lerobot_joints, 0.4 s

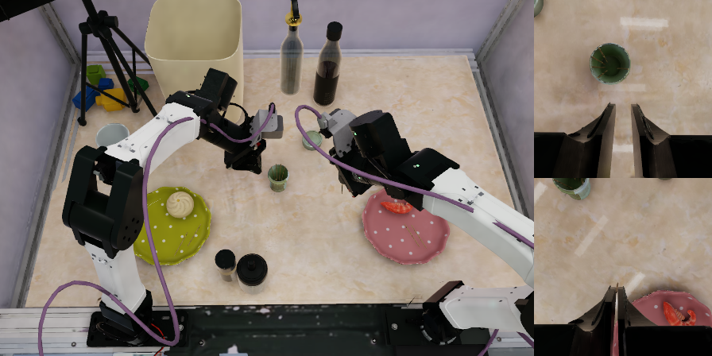R joints 36 72 56 -32 1 -5, 271 -117 164, 54 38 -75, 63 -77 6, 1. L joints -24 107 81 -44 43 54, 328 56 118, -5 -73 -68, -100 -2 9, 13. Camera -159 30 953, 48 1 -88, -1 -100 -1
{"right_j1.pos": 35.6, "right_j2.pos": 72.1, "right_j3.pos": 56.3, "right_j4.pos": -31.9, "right_j5.pos": 0.8, "right_j6.pos": -5.2, "right_grip.pos": 1, "left_j1.pos": -24.1, "left_j2.pos": 106.8, "left_j3.pos": 81.4, "left_j4.pos": -44.2, "left_j5.pos": 42.9, "left_j6.pos": 54.4, "left_grip.pos": 15}

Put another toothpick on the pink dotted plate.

{"right_j1.pos": 20.5, "right_j2.pos": 63.9, "right_j3.pos": 49.5, "right_j4.pos": -46.4, "right_j5.pos": -3.6, "right_j6.pos": -8.9, "right_grip.pos": 0, "left_j1.pos": -22.4, "left_j2.pos": 119.5, "left_j3.pos": 94.9, "left_j4.pos": -50.2, "left_j5.pos": 56.7, "left_j6.pos": 68.0, "left_grip.pos": 15}
